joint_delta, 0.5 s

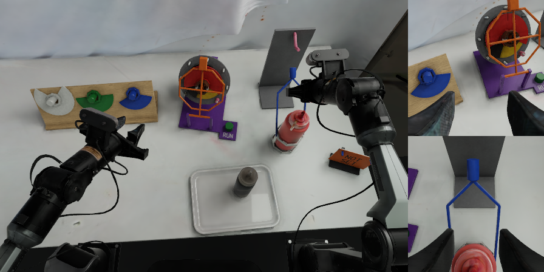R joints 4 86 -77 -1 52 0, 397 -287 268, 58 2 -81, 3 -100 0, 39. L joints -22 59 -43 -12 20 12, 298 166 278, 78 -36 -51, -42 -91 0, 46. Camera -5 -8 871, 42 0 -91, -2 -100 -1

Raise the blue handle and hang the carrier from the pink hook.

R504653346499536502499 L500500500500500500501
